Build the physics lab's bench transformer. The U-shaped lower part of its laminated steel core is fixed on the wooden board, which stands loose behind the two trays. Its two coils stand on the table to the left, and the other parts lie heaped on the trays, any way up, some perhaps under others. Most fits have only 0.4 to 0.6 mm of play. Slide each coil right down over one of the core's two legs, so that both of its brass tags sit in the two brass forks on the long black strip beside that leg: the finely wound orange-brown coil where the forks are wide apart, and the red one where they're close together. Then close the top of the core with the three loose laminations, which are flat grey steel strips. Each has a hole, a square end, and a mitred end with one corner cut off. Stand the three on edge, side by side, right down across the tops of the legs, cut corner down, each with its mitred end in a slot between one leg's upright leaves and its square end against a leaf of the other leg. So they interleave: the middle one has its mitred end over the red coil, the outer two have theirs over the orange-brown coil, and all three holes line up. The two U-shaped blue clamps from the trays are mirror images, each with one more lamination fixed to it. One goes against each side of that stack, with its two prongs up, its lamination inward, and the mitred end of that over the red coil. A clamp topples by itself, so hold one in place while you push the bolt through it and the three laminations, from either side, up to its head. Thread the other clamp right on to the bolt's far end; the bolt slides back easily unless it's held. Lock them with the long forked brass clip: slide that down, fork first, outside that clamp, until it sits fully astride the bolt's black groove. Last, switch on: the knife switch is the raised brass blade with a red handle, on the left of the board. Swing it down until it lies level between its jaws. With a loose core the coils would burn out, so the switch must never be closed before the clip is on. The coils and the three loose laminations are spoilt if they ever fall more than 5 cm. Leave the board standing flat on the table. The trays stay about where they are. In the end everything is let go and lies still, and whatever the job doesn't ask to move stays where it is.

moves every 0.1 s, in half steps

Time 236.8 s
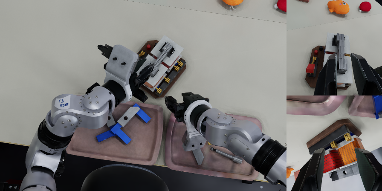C575 R519715308459574554409469474040e569664254 L505696321558545567581477446018e451698271

R498518468489506493495 L482496484494494483500
R500518466487504492500 L486498488496496488500
R499518464485504490500 L495500493499498494500
R499518462485502490500 L499504496
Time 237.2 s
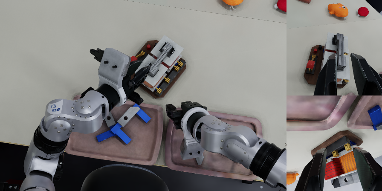C575 R519718302466580550406473480035e570664254 L503694319560542568580470448018e450700268

R499516464485502490500 L500508498
R501516462483500490500 L500508498
R503514459480498488500 L500508498
R506514451476494485500 L500508498
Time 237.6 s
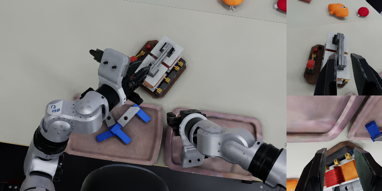C575 R520719297472586543404478483035e569663254 L502695319560542568580470448018e450700268

R511514446471494482500 L502506498
R517512443467490478500 L500504498
R521510443465486476500
R526506448463482477500
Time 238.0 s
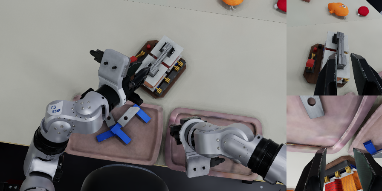C575 R523719290482595526403487479035e568661256 L503695319560542568580470448018e450700268

R526504454465482476500
R520504467474486483500e493502511
R519502473478486487500e493504509
R516498480483486490500
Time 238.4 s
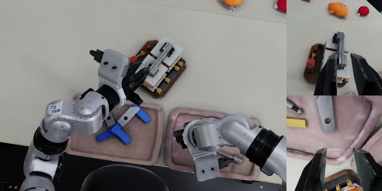C575 R527719285491599511404494472035e566659258 L502695319560542568580470449019e450700268

R514494484485486490500
R512498484487488490500
R514500484485488490500
R514500486485486490500
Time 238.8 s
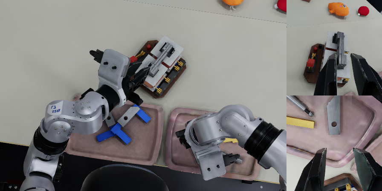C575 R529718284496600504406498465035e565658260 L502695319560542568580470448019e450700268

R516498486485486490500
R511500489489492493500
R507502491494496497500
R501504492
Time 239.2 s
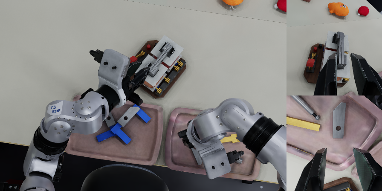C575 R531717283499600500408499461035e564657261 L502695319560542568580470448019e450700268

R501504494
R499504494
R499504494
R499504496
R499504496
R499504496
R500502498
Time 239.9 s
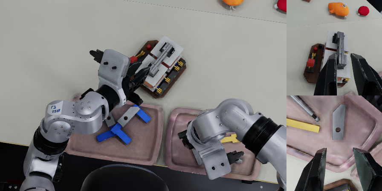C575 R531717282500600499408499461035e564658261 L502695319560542568580470448019e450700268

hold
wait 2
R500528502500502500500
R499552506
R502546512506502497500
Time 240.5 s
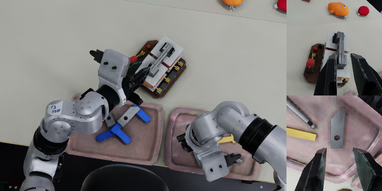C575 R531723281500600496408498461035e563661262 L502695319560542568580470448019e450700268

R500532516508502499500
R500530512506502499500
R499528508
R501518510
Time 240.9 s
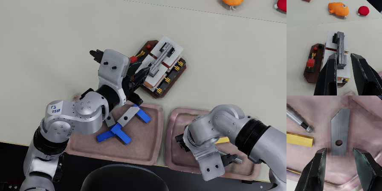C575 R531729282500600498408499462035e563664263 L502695319560542568580470448019e450700268

R501506508
R501504506
R501504504502500500465
R501504504502500500465
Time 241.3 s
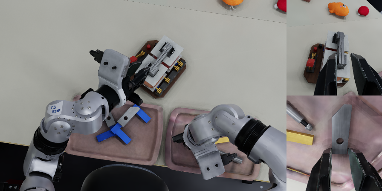C575 R530729283500600499408500462020e563664263 L502695319560542568580470448019e450700268

R502504500500500500479
R502504500500500500481
R502504500500500500481
R502504500500500500481
R502490500
R502478500
R502466500
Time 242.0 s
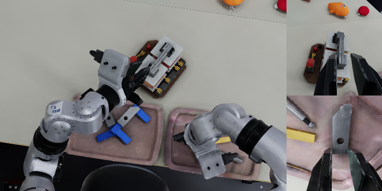C575 R531727283500600499407500462020e563663263 L502695319560542568580470448019e450700268

R500462500
R500474498
R498488498
hold
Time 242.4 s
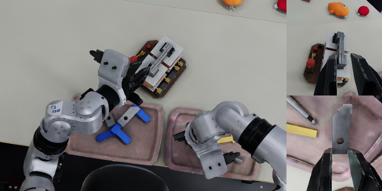C575 R531723283500600499407499462020e563661262 L502695319560542568580470448019e450700268

hold
R500496502
hold
hold
hold
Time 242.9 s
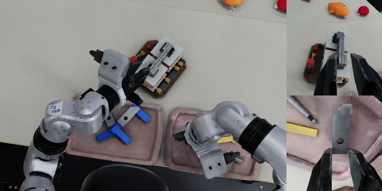C575 R531723283500600499407499462020e564661262 L502695319560542568580470448019e450700267

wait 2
R502494504503502510490 L496502497497502490500
R505488507507504519490 L491502493492502483500
R506482515512504529490 L483496494492500471500
R502478518513504535490 L481488492493500465500
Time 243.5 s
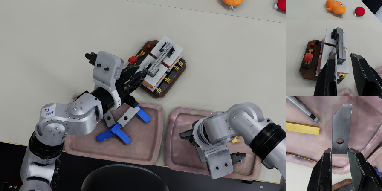C575 R532721284487599503407489465020e567661258 L501697317565539565576458449019e448702264

R499476520513504537490 L475484491495498462500
R497474521511506539490 L471476492497498462500
R493476523509510539490 L473474491500498466500
R491476523507512539490 L475472491502498469500
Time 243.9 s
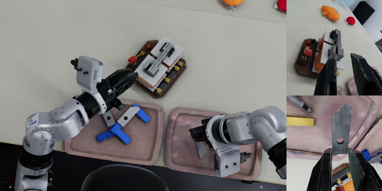C575 R531717286467594507410471468020e570661252 L496695315571529565567443452019e445705257

R481476527503514540490 L483480496503498479500
R480476529503516538490 L494486499503500490500
R472476532501520536490 L500492500
R468476534499522536490 L500496500
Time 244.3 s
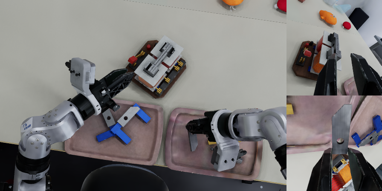C575 R528714290448585512416452475020e571662250 L494693315572523565563438452019e444706255

R457472540495526537490 L500496500
R453470544494528535490 L500496500
R450470553494532531490 L500496500
R451470561493534527490
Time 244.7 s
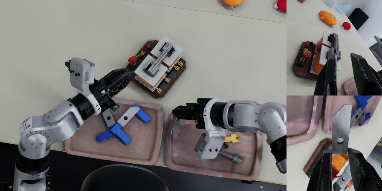C575 R518709298433572519426434491020e570665254 L494693315572522565562438452019e444706255

R466476547494526519490
R470474550498526514490
R467472557498526512490e483516524
R462468561500526512490e479516527
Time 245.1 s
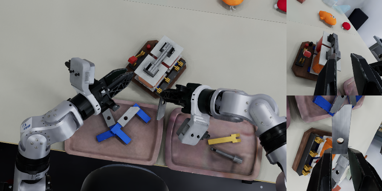C575 R511705307431567527431428504020e567666258 L494693315572522565562438452019e444706255

R466462567502528512490
R474464566503528508490
R476464562505524507490
R483468553505520505490
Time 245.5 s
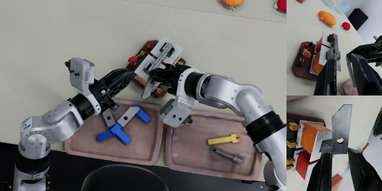C575 R506701317434565537434426512020e563667263 L494693315572522565562438452019e444706255

R490478534502512504490
R494480529502510504490
R493480527504510503490
R491478527504510503490
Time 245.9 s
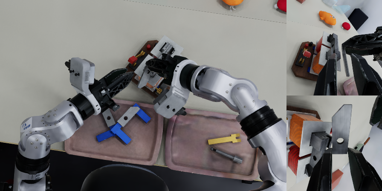C575 R505699321436564541435425515020e560667265 L494693315572522565562438452019e444706255

R493480525504508503490
R493480523504506503490
R493482521504506503490
R493482521504506503490
